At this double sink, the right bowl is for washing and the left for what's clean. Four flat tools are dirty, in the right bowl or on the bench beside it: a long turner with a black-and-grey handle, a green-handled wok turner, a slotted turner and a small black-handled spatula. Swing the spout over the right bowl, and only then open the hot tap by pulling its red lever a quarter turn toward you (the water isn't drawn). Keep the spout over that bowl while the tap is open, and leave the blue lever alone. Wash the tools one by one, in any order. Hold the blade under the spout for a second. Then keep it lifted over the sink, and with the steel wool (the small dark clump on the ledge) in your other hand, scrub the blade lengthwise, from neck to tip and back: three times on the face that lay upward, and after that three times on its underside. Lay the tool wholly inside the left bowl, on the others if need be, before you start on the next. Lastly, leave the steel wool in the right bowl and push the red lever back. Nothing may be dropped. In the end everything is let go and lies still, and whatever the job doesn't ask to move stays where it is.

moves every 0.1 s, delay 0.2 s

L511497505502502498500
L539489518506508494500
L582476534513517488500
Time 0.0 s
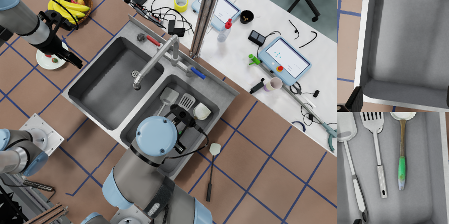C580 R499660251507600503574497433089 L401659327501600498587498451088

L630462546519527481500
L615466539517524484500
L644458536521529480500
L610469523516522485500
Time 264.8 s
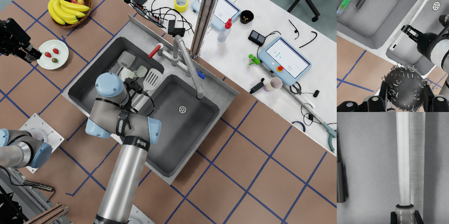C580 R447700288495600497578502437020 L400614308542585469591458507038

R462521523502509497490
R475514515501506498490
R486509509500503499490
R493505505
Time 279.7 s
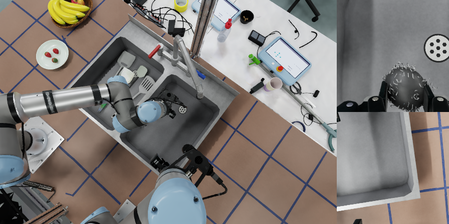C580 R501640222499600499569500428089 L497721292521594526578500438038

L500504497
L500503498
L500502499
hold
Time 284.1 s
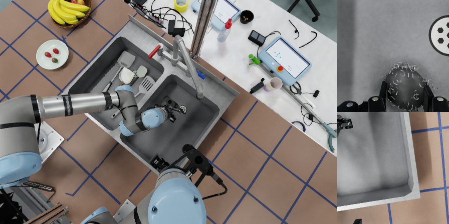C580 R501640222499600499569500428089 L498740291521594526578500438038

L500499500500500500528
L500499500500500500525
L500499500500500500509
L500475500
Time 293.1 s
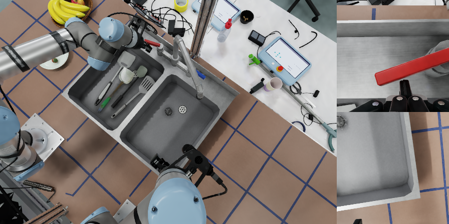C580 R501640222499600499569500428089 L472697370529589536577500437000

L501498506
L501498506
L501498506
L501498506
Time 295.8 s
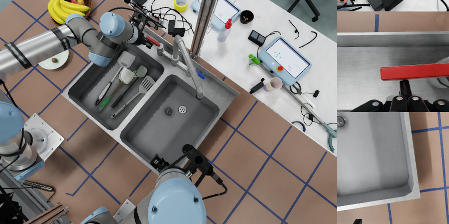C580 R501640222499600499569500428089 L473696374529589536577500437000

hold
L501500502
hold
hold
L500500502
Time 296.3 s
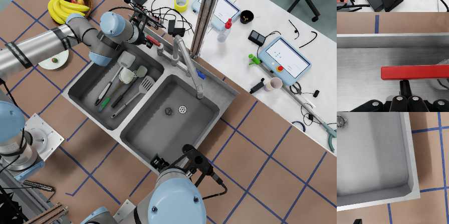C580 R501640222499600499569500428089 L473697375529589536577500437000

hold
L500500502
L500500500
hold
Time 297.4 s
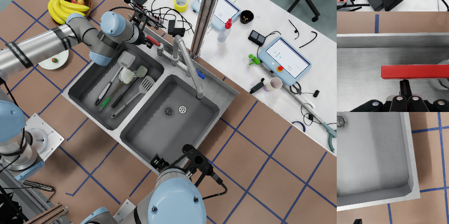C580 R501640222499600499569500428089 L473697375529589536577500437000

L487484483
L477468470500500500540
L468455459500500500540
L462445450500500500540
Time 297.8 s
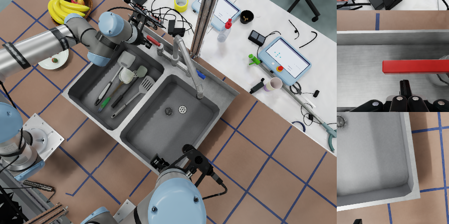C580 R501640222499600499569500428089 L471695373529589536577500437000

L458438445500500500540
L467452456500500500540
L477466469500500500540
L487481481500500500540
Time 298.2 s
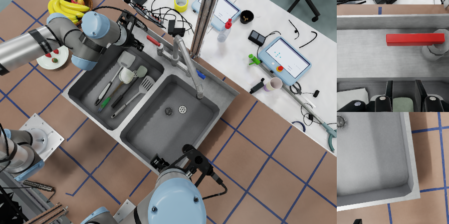C580 R501640222499600499569500428089 L463683363529589536577500437033

L494491490500500500540
L497496494500500500540
L499498496500500500526
L500499497500500500513
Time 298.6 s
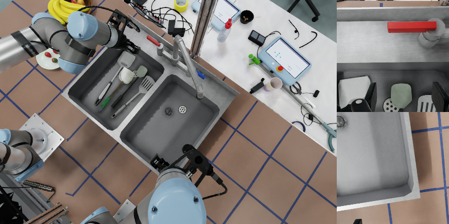C580 R501640222499600499569500428089 L459677358529589536578500437075

L500499498500500500509
L500499498
hold
hold
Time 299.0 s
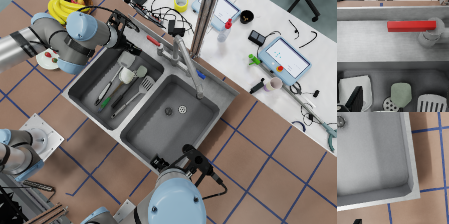C580 R501640222499600499569500428089 L459677357529589536578500437088

hold
hold
hold
hold
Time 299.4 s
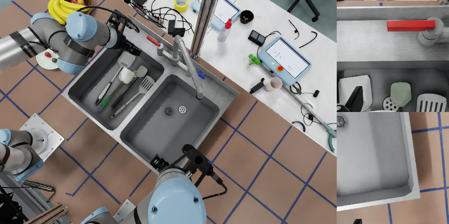C580 R501640222499600499569500428089 L458676357529589536578500437088

hold
hold
hold
hold
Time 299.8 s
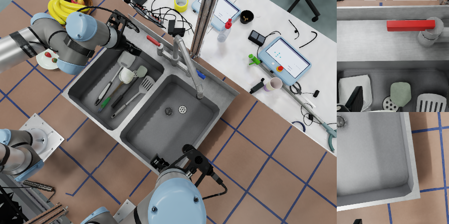C580 R501640222499600499569500428089 L458676357529589536578500437088

hold
hold
hold
hold
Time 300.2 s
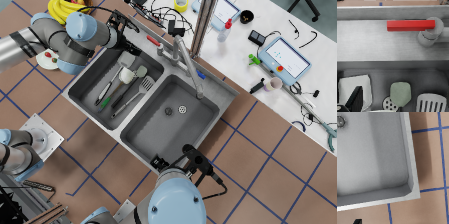C580 R501640222499600499569500428089 L458676357529589536578500437088

done
